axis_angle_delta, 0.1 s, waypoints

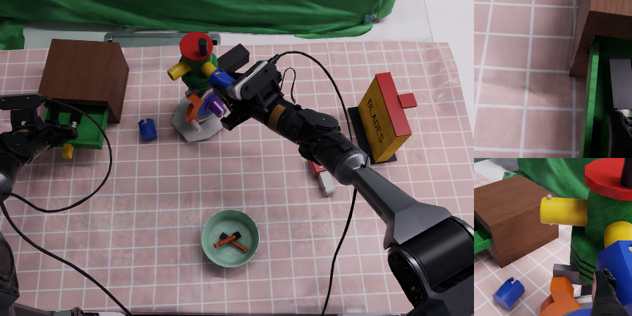R 440 15 211, 63 70 -33, 75 -67 0, 35. L 410 390 80, 65 6 -76, 9 -100 -1, 8. Camera 10 -3 912, 37 -1 -93, 1 -100 1

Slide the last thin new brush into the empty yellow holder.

right position: 0.1 -0.2 0.1; rotation: -0.41 0.28 -0.87 0.6; gripper: 0.0
left position: -0.4 0.1 4.0; rotation: -0.03 -0.97 -0.25 0.7; gripper: 0.0
